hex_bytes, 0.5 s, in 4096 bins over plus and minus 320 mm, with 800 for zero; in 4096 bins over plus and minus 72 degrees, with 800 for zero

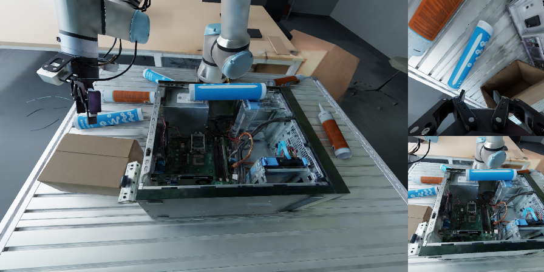R -317 388 338, -16 89 -42, 74 -17 -65, 76. Camera 486, 8 80 60, 100 -10 0

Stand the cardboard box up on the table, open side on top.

7997F785D6DD6615AA230
